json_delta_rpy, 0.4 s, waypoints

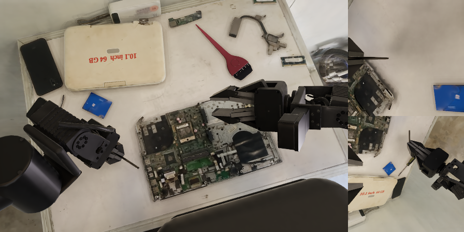R 311 -85 213, 39 80 -46, 82 -6 57, 25. L 289 150 104, -11 -20 -97, 69 -72 7, 5. Camera 167 47 755, 26 -7 -96, -25 -97 0

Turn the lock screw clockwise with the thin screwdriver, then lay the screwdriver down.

{"right": {"position": {"x": -0.5, "y": 26.7, "z": 2.5}, "rotation": {"roll": -2.3, "pitch": 1.5, "yaw": -4.1}, "grip": 0.23}, "left": {"position": {"x": 22.3, "y": -56.4, "z": 27.7}, "rotation": {"roll": -4.8, "pitch": 5.0, "yaw": 5.7}, "grip": 0.00}}
